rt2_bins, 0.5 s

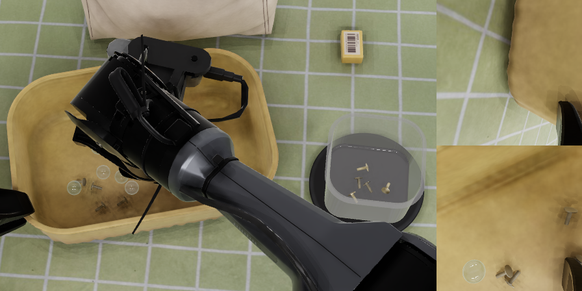R 369 59 15, 20 -4 -98, -21 -98 0, 7. L 299 186 65, 40 -71 -58, 28 -50 82, 13. Camera 14 -15 865, 40 2 -91, 4 -100 -1

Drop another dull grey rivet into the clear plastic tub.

0 127 102 189 137 120 127 250 128 128 128 128 128 128 226
